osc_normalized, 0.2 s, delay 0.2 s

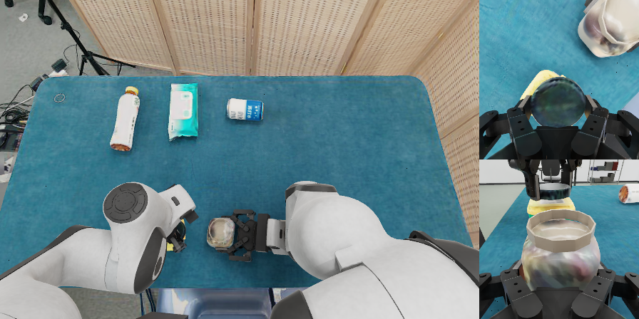R 330 64 34, 1 93 -36, 100 -1 0, 72. L 320 191 96, -1 -1 -100, -74 -68 1, 63. Camera 234 5 876, 36 3 -93, 8 -100 0

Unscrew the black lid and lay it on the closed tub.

[0.000, 0.000, 0.000, 0.000, 0.000, 0.000, 0.24, -0.001, 0.003, -0.022, 0.000, 0.000, 0.000, 0.44]
